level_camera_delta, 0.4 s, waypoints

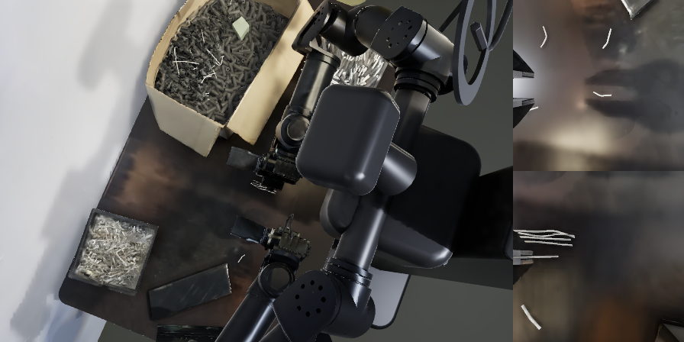R 41 1314 199, -7 100 2, 30 0 96, 2. L 64 1272 16, -1 100 0, 36 0 93, 21. Camera 1356, 0 99 17, 100 0 0

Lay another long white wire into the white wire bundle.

R492510488498507494498 L500500500500499499501
